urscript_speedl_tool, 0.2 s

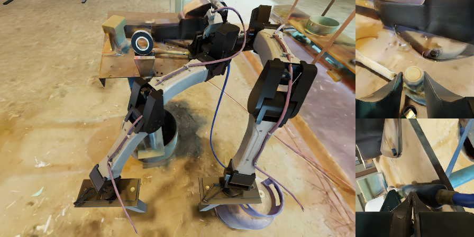R 152 354 621, -59 49 64, 35 87 -35, 0. L 65 332 614, -50 1 87, 87 6 50, 28. Camera 1352, 1 81 58, 100 -1 0

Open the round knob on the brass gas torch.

speedl(in_tool([0.000, 0.000, 0.000, -0.01, -0.01, 0.01]), a=5) # right
rq_move(255) # right
speedl(in_tool([0.004, -0.001, -0.003, 0.00, 0.02, -0.02]), a=5) # left
rq_move(204) # left
